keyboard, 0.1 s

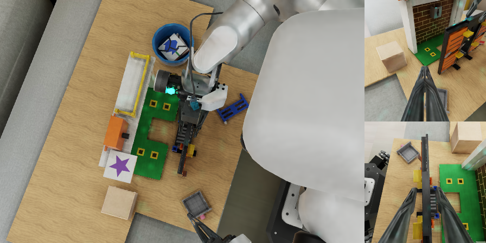R 12 796 132, -18 67 -72, -97 -1 23, 25. L 22 812 -39, -64 24 73, 76 0 65, 0. Camera 955, 0 98 18, 100 0 0

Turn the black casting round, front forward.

R> f1 s1 L> r1 s2
